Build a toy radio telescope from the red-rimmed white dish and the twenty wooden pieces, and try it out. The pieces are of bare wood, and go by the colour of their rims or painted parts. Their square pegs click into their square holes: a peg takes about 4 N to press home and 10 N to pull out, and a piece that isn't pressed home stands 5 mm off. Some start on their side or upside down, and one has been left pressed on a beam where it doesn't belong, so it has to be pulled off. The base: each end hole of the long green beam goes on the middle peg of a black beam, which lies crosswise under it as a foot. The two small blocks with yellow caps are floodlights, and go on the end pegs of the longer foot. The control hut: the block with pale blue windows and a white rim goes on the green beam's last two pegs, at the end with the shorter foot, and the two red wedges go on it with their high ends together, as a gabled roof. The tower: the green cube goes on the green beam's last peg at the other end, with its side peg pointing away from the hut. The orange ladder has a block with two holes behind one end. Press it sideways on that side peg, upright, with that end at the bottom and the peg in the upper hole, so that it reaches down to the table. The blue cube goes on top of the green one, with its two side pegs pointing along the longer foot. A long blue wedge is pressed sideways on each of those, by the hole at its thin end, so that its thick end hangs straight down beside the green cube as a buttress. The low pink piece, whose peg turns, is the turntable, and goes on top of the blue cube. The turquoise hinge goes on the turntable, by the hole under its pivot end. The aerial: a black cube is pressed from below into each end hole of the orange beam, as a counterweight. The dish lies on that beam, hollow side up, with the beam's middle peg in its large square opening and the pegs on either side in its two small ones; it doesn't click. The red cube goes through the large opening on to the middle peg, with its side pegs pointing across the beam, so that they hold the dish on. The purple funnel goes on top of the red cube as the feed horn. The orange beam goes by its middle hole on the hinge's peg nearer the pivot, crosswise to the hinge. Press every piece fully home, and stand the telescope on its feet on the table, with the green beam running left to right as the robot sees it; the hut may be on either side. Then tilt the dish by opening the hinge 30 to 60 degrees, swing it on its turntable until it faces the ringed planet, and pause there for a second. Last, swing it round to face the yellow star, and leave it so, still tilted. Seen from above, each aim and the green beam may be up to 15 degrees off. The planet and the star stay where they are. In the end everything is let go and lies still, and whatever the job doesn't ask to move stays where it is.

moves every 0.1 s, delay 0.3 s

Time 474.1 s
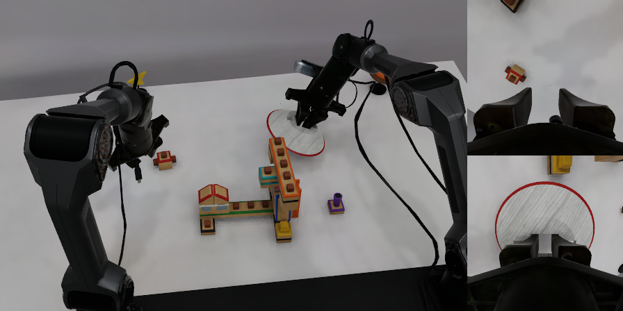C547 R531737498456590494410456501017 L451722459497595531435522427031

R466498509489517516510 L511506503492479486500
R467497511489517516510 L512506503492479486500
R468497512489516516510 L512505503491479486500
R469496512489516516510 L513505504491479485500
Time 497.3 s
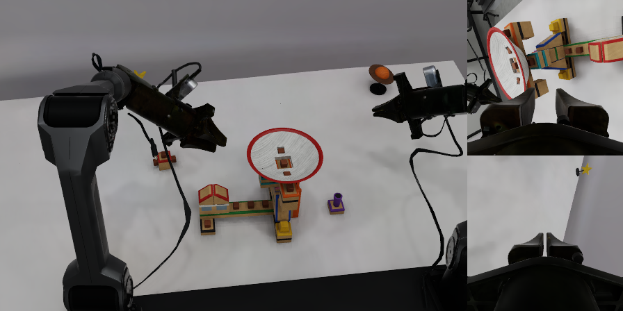C547 R574720494431557544465420549004 L488712459575567499435573523024

L474520519517519508500
L474520519516518508500
L473520519516518508500
L473521520516518508500
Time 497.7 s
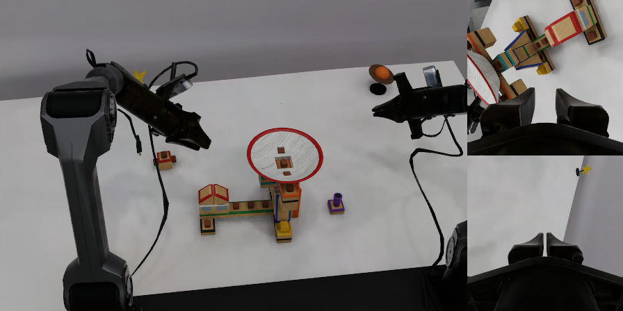C547 R574720494431557544465420549004 L479720466568573499436560548024

L473521521517518508500
L473521521517518508500
L472521523518518508500
L472521524518517509500
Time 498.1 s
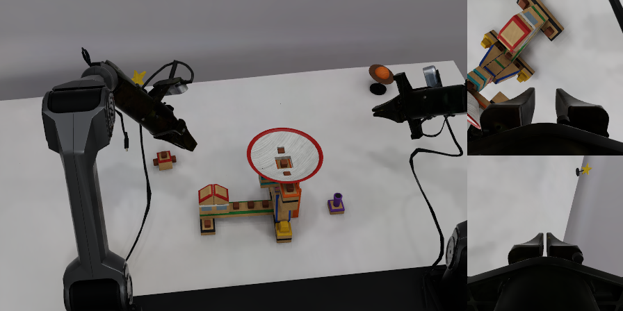C547 R574720494431557544465420549004 L471727473562578499444546569024

L471521524518517509500
L472521524518516509500
L479514517513512506500
L481512515511510506500
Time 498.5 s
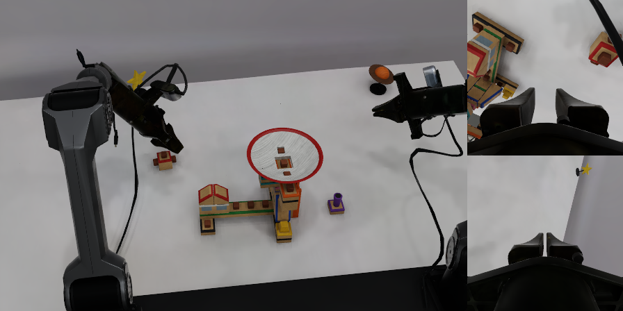C547 R574720494431557544465420549004 L463735479556583502457527586024

L483510515510509506500
L483510515510509506500
L485508512508507505500
L489508509506505503500
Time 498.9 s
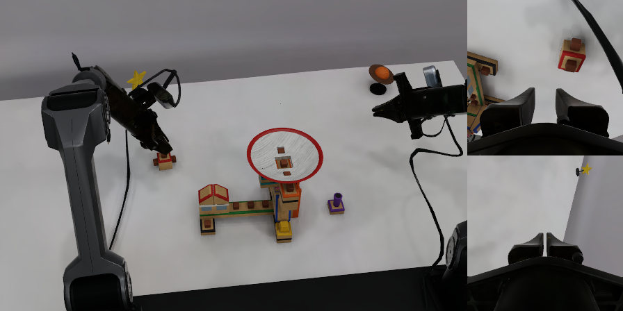C547 R574720494431557544465420549004 L458740484552585506468513594024

L492508508505504503500
L494508507504503502500
L494508506504502502500
L494507506503501502500
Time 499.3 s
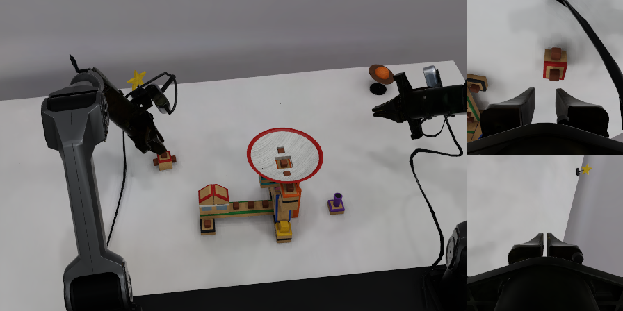C547 R574720494431557544465420549004 L455744487550586508475506597024

L495507506503501502500
L496506506
L496503505
L497500505
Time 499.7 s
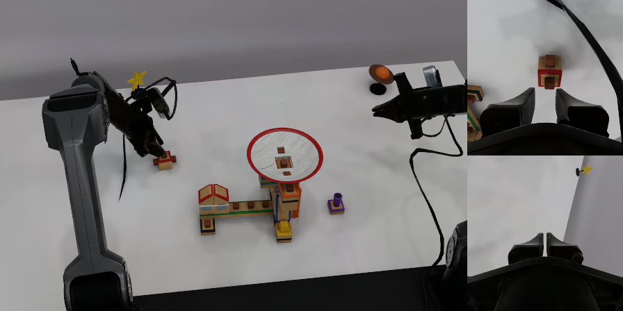C547 R574720494431557544465420549004 L454747488549587509477503597024

L497498504
L497498504
L497498504
L497498504
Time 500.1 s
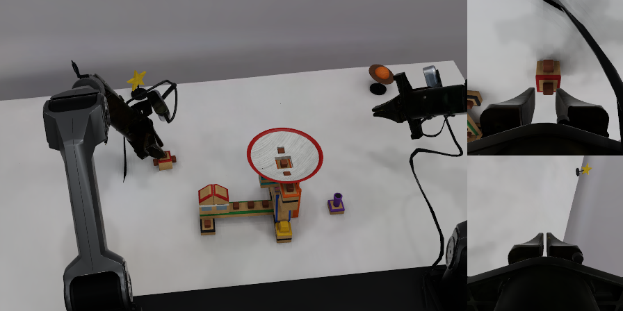C547 R574720494431557544465420549004 L454748488548587509478502598024

L497498503
L498499501
hold
hold
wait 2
